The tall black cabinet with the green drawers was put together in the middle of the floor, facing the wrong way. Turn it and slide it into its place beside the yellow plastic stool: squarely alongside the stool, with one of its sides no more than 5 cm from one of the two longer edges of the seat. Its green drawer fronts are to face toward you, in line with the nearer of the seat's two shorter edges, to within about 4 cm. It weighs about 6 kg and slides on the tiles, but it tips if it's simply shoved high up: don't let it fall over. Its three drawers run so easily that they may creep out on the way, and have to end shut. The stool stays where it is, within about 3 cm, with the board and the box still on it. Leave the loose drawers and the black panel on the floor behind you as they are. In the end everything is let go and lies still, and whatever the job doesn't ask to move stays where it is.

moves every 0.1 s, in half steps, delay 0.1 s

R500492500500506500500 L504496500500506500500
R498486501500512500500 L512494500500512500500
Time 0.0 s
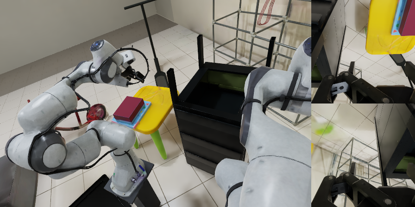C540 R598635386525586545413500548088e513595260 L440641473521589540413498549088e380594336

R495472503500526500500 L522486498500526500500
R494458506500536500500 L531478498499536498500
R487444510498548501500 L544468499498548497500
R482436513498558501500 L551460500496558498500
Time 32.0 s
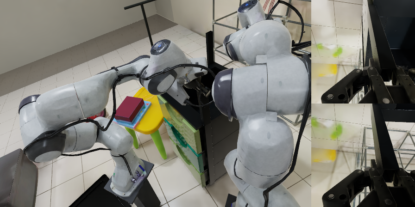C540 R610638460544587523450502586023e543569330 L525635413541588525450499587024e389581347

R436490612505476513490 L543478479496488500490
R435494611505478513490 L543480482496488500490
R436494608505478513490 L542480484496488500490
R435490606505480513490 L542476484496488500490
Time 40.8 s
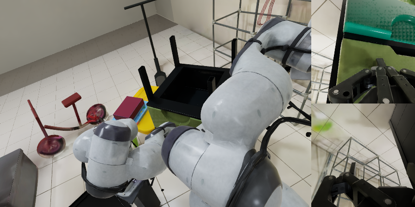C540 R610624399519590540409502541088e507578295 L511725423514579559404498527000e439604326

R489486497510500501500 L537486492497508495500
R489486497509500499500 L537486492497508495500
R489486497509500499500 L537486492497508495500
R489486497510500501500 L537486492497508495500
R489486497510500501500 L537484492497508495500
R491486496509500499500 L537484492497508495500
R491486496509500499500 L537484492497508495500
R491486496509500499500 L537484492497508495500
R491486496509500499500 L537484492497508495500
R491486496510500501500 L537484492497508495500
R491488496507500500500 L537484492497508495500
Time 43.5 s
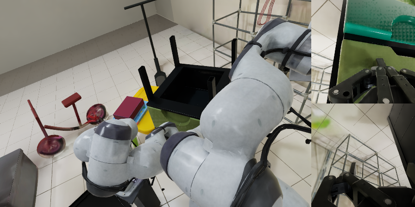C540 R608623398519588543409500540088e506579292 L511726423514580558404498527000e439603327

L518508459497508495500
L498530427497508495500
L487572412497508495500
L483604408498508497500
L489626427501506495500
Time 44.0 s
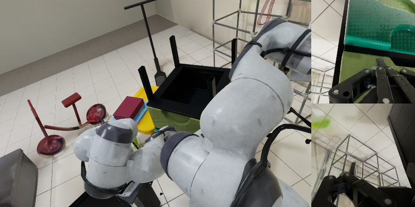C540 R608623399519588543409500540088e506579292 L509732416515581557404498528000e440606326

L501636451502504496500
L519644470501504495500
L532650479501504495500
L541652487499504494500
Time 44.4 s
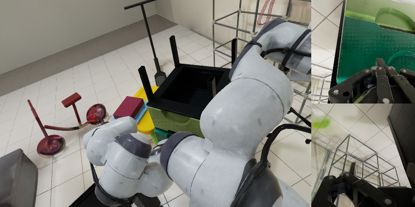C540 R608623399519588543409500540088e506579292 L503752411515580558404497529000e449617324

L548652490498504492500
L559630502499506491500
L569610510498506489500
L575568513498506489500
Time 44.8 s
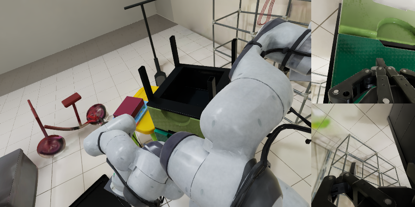C540 R608623399519588543409500540088e506579292 L503774416513580558404495528000e463635328

L581534510497508490500
L576508499495508491500
L574492488493510492500
L570484484494512494500
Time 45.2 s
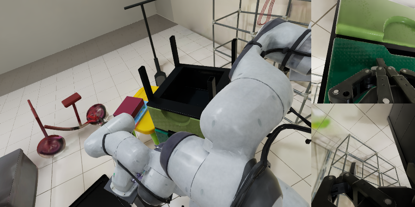C540 R608623399519588543409500540088e506579292 L506782423513579560403497525000e470646333

L567482483496512493500
L565482480497512495500
L565480480497514495500
L565478480497514495500
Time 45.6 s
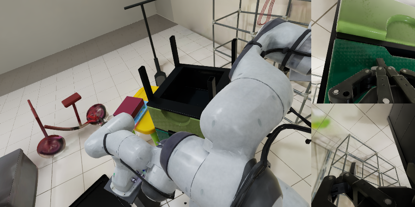C540 R608623399519588543409500540088e506579292 L508783425513580559403497525000e472646336

L565478480496512493500
L541494443498512492500
L518508405498512492500e443504439
L505550388498512492500
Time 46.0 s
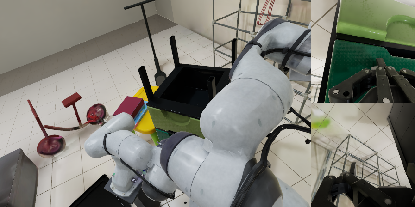C540 R608623399519588543409500540088e506579292 L508784424513580558403497526000e472647335

L497588381498512492500
L505620411501510495500
L525642444501510495500
L556628485500510493500
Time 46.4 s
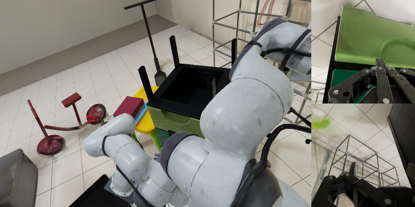C540 R608623399519588543409500540088e506579292 L502796413513581558404496527000e465656329

L578610510499508491500
L588568520497508490500
L596532520495506491500
L593506503493508492500
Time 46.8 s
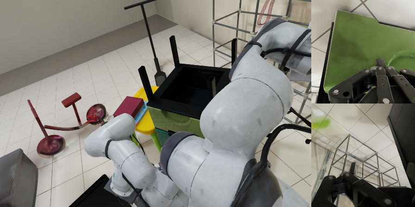C540 R608623399519588543409500540088e506579292 L503813420514579560404496527000e464674332

L588490487494510494500
L583484479494512494500
L579482472496514493500
L575482469497514495500
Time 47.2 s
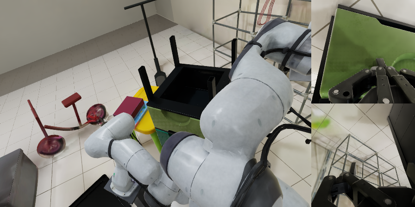C540 R608623399519588543409500540088e506579292 L506815426512580559403497524000e468676338

L576478471497514495500
L574478472497514495500
L574478472497514495500
L563478453498514492500
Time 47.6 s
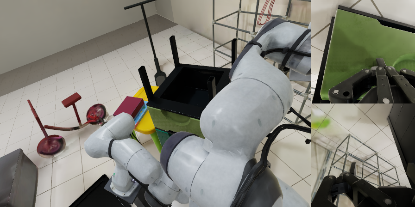C540 R608623399519588543409500540088e506579292 L507815426512580559403497525000e468676338

L549478434498514492500
L536462411498514492500
L522448392498512492500
L510422384498510492540
L503398387496508493540
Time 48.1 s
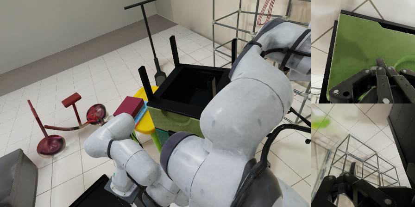C540 R608623399519588543409500540088e506579292 L507815422514580559404497527000e467676336

L508408404497506495540
L515424424495504496540
L522446438495502496540e491430473
L523462449495502496540
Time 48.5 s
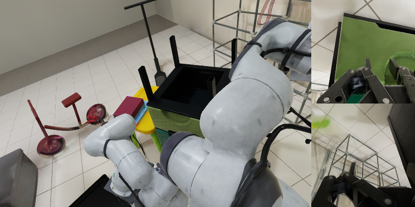C540 R608623399519588543408500540088e506579292 L504807415516579559404497529038e462669328

L525468452495504496537
L529468455495506496524
L530470449495506496512
L534470447495506496500
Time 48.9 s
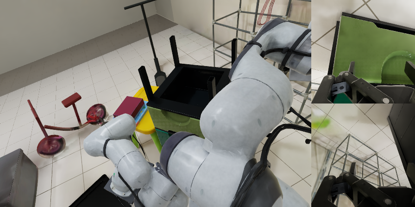C540 R608623399519588543408500540088e506579292 L503806415515579559404497528088e462667328

L536470446495506496500
L536470446495508496500
L536470446495508496500
L536470446495508496500
L536470446495508496500
L536470446495508496500
L530472452495506496500
L519478465
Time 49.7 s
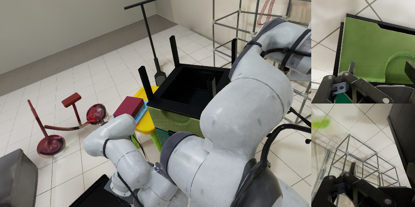C540 R608623399519588543408500540088e506579292 L506805412517579558404499529088e461666327

L508486482
L501494495
hold
hold
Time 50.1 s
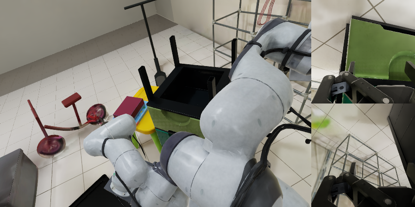C540 R608623399519588543409500540088e506579292 L507802409518580557405500530088e461662326

L504502495
L504502495
L504502495
L504502495
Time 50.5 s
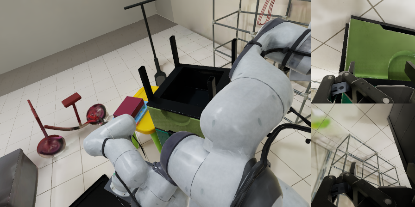C540 R609623399519588543409500540088e506579292 L507802409518580557405500530088e461662326

L505502497
L505502497
L505500497
L505500497
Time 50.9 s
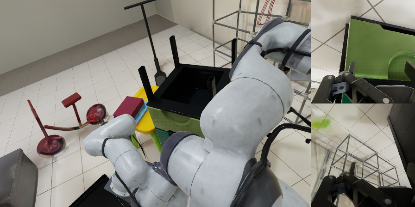C540 R609623399519588543409500540088e506579292 L507802409518580557405500530088e461662326

L505500497
L505500497
L505500497
L505500497
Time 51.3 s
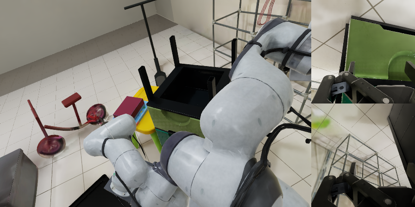C540 R609623399519588543409500540088e506579292 L507802409518580557405500530088e461662326

L503502498
L503502498
hold
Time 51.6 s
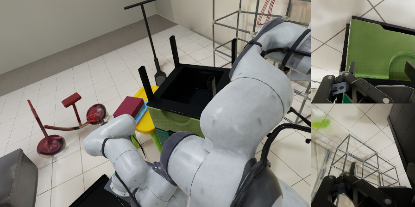C540 R609623399519588543409500540088e506579292 L507802408518580557405500530088e461662326

done
